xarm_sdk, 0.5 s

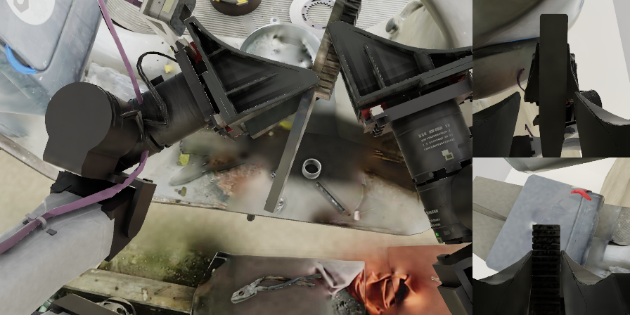R 289 -9 314, 85 45 27, 35 -9 -93, 28. L 251 26 289, 50 -83 25, -34 7 94, 57. Camera -11 20 685, 41 12 -90, 16 -99 -6
right.set_servo_cartesian([289.1, -9.2, 313.6, -73.6, -13.8, -66.0])
right.set_gripper_position(271)
left.set_servo_cartesian([251.2, 25.9, 289.4, 75.1, -14.3, 35.0])
left.set_gripper_position(558)

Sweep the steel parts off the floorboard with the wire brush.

right.set_servo_cartesian([288.3, -9.2, 315.4, -73.3, -13.7, -66.1])
right.set_gripper_position(0)
left.set_servo_cartesian([250.0, 25.3, 296.9, 74.3, -15.2, 35.0])
left.set_gripper_position(551)
